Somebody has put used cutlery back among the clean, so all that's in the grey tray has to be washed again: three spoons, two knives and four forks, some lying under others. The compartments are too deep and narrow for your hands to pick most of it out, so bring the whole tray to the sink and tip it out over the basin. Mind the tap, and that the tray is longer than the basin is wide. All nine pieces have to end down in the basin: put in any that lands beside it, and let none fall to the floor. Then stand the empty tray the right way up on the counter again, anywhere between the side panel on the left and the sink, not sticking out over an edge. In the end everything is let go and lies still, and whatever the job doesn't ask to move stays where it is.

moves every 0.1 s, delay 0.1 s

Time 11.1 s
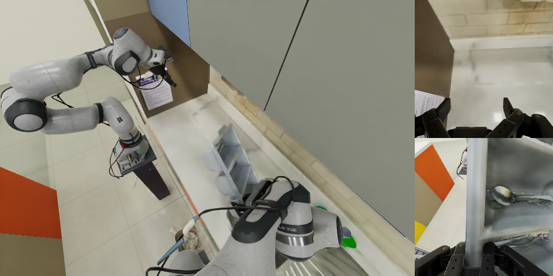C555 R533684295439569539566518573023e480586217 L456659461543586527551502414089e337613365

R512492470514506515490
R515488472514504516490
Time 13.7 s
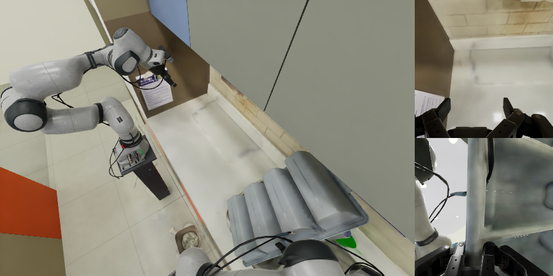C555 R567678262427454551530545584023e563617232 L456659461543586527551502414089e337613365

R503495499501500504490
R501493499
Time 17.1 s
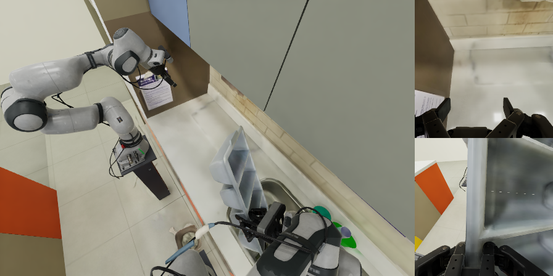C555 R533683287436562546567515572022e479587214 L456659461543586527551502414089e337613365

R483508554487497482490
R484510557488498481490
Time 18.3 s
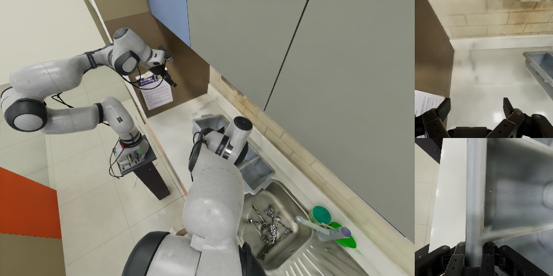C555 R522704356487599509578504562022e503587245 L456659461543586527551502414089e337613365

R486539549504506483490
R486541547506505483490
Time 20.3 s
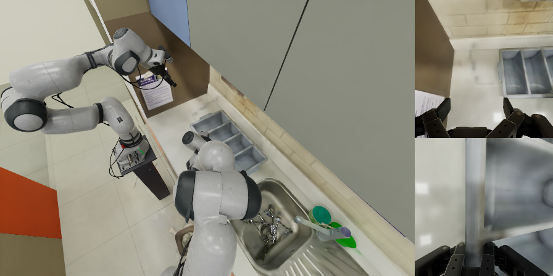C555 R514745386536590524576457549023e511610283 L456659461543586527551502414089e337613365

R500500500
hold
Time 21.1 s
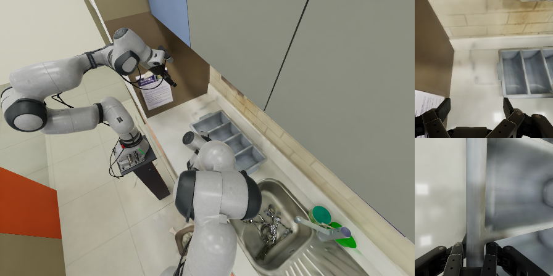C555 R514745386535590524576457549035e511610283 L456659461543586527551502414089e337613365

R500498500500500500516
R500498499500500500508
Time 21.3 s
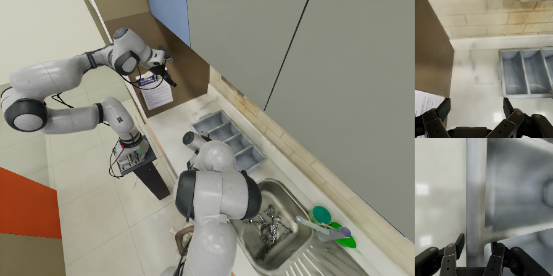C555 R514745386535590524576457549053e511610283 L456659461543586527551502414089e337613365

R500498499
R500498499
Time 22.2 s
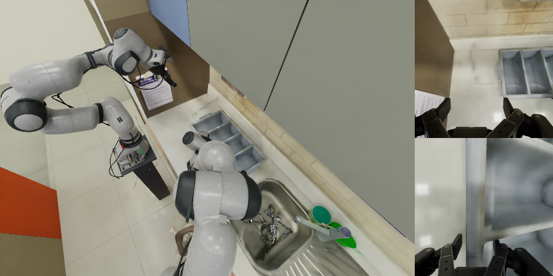C555 R514745386535590525576457549056e511609282 L456659461543586527551502414089e337613365

R489464485
R486458483
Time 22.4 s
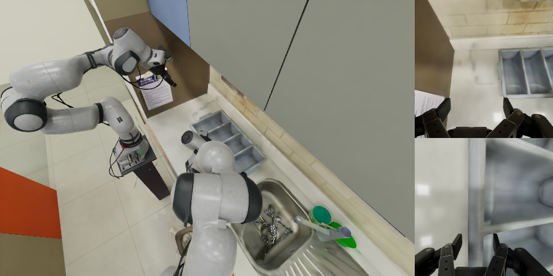C555 R513739384535590525576457549056e510606279 L456659461543586527551502414089e337613365

R482451481
R480447481
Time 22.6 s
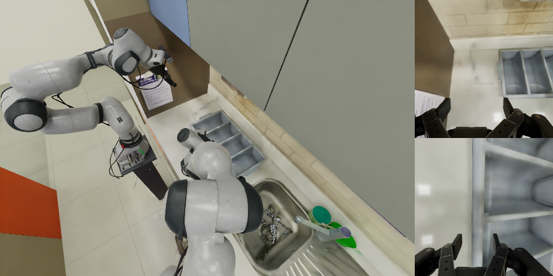C555 R509730381535590525576457549056e507600272 L456659461543586527551502414089e337613365

R481450482
R484455483
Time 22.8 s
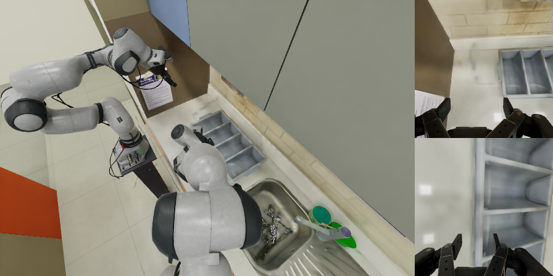C555 R505719378535590525576457549056e504595265 L456659461543586527551502414089e337613365

R489471488
R493480492
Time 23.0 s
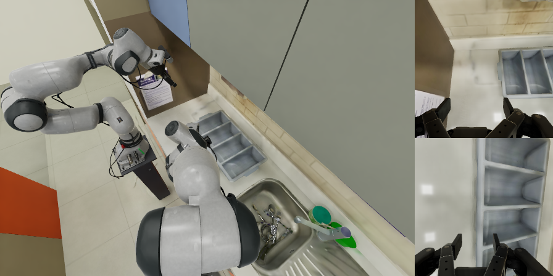C555 R502710375536590525576457549056e501591258 L456659461543586527551502414089e337613365

R497493497
R500499499
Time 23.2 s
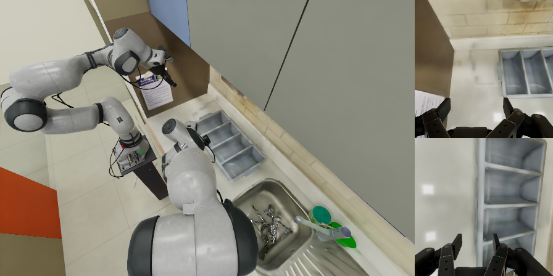C555 R501707373535590525576457549056e499590255 L456659461543586527551502414089e337613365

hold
hold
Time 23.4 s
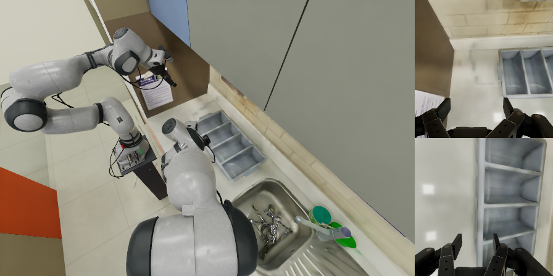C555 R501707373535590525576457549056e499590255 L456659461543586527551502414089e337613365

hold
hold
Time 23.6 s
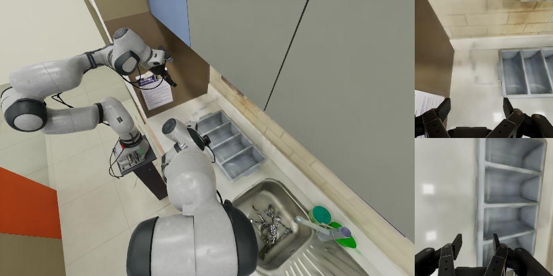C555 R501707373535590524576457549056e499590255 L456659461543586527551502414089e337613365

hold
hold
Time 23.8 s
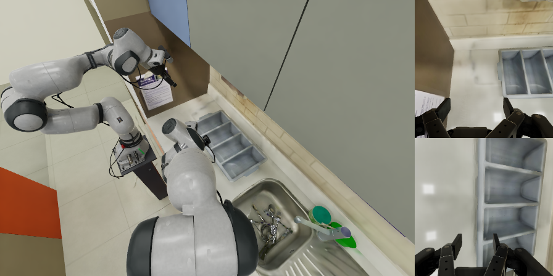C555 R501707373535590525576457549056e499590255 L456659461543586527551502414089e337613365

hold
hold
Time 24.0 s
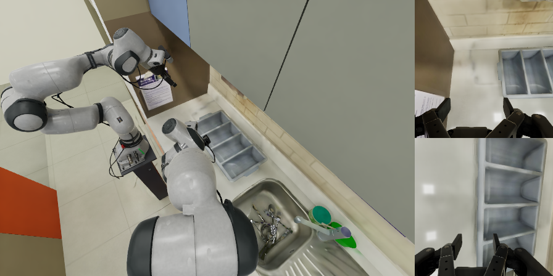C555 R501707373535590525576457549056e499590255 L456659461543586527551502414089e337613365

hold
hold
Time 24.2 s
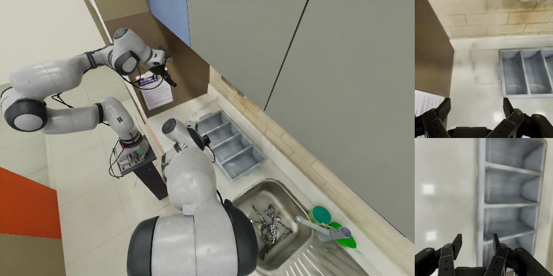C555 R501707373535590525576457549056e499590255 L456659461543586527551502414089e337613365

hold
hold
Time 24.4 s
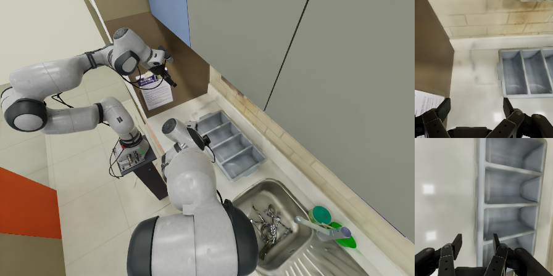C555 R501707373535590525576457549056e499590255 L456659461543586527551502414089e337613365

hold
hold
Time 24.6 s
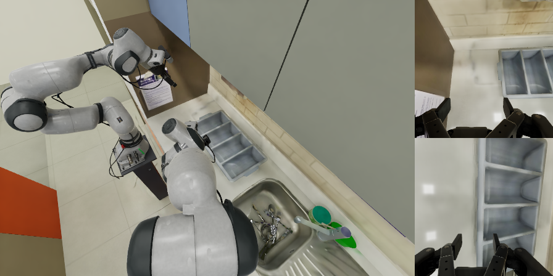C555 R501707373535590525576457549056e499590255 L456659461543586527551502414089e337613365

done
